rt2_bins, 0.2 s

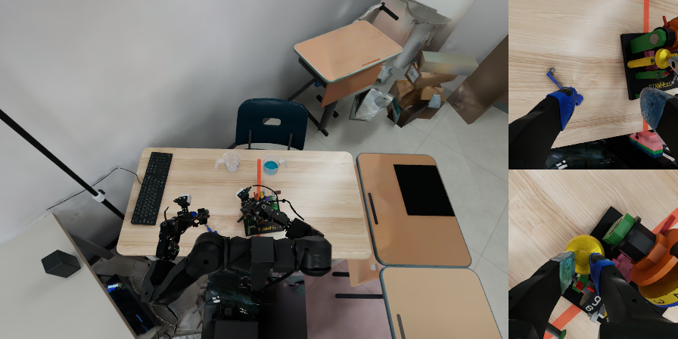R 276 62 134, 36 37 -86, 72 -69 0, 12. L 219 242 210, 57 -34 -75, -1 -91 41, 54. Camera -172 31 1268, 50 0 -87, 3 -100 2

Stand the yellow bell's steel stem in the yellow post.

0 128 128 128 128 128 127 255 128 128 128 128 128 128 104
